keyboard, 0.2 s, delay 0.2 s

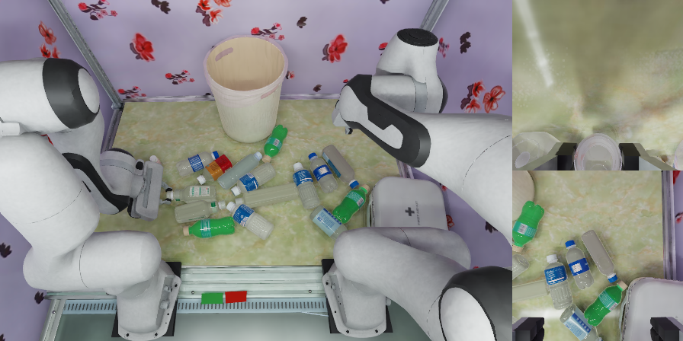R 283 619 464, 0 100 2, 100 0 -1, 78. L -320 904 405, 71 71 3, -5 0 100, 29. Camera 938, -1 87 48, 100 2 0

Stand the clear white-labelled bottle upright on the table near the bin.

L> a3 r29 w1 x4
